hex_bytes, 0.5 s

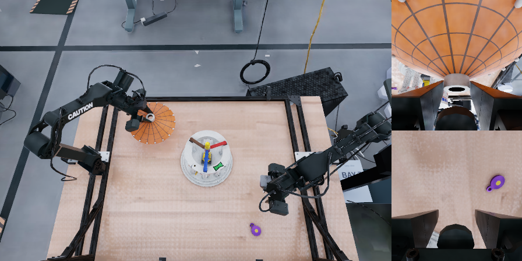R 252 921 141, -28 95 -14, -15 -19 -97, 53. L -218 885 458, 62 78 -6, 9 0 100, 36. Camera 1040, -2 91 41, 100 2 0

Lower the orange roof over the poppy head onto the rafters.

8668D48738568DF89953A6A57887D5823817852FFF
